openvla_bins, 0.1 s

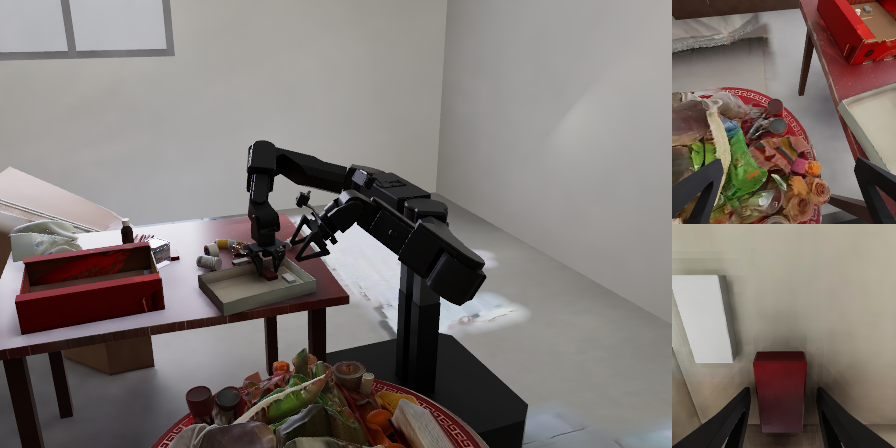R -212 147 1835, 1 94 34, -86 18 -48, 50. L -93 60 1429, -78 63 6, -19 -33 92, 99. Base. Camera 803, 0 -94 -34

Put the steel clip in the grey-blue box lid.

129 127 129 130 127 127 131 128 128 128 128 128 128 253 128 128 128
